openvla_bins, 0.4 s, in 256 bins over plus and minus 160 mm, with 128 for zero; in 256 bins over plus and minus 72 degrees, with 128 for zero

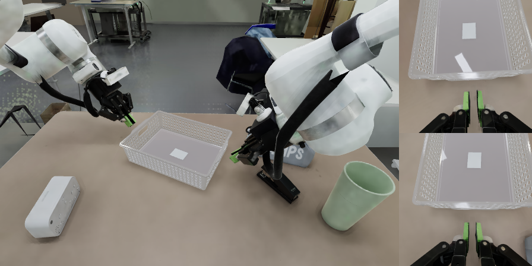R 102 65 577, -59 44 68, 42 -55 72, 9. L -233 -36 695, 56 78 27, -42 55 -72, 10. Camera 484, 2 -78 -62

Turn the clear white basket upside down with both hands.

116 140 144 128 128 128 29 141 147 136 128 128 128 30
